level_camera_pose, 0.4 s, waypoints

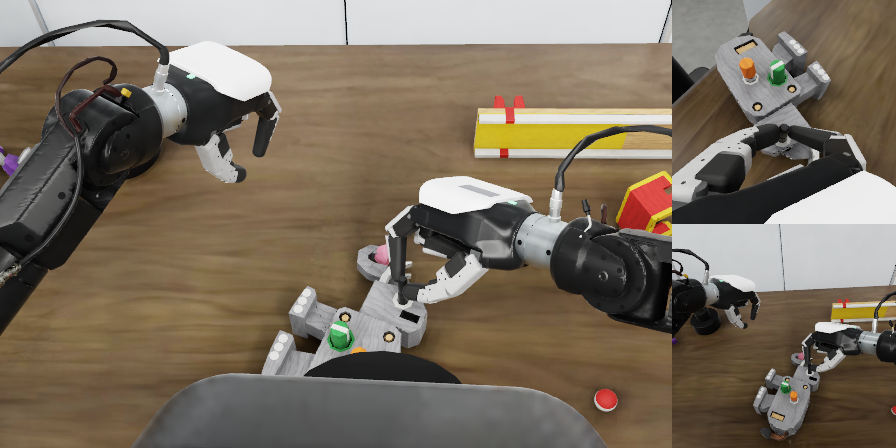R 20 791 413, -63 68 -37, -52 -2 86, 8, tips -5 130 177, -4 155 174, -14 122 115, -33 124 111, -52 127 109. L -134 744 537, 15 98 -13, 55 3 84, 21, tips 9 122 178, 7 163 175, 17 123 114, 36 124 110, 55 127 108. Camera 864, -5 85 52, 100 6 0
R505698353437568463448498586008t500500500i500500500m500500500r500500500l500500500 L466686384515598487555503584021t500500500i500500500m500500500r500500500l500500500

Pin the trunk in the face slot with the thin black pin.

R505696353431567474463498593000 L466686384515598487555503584028
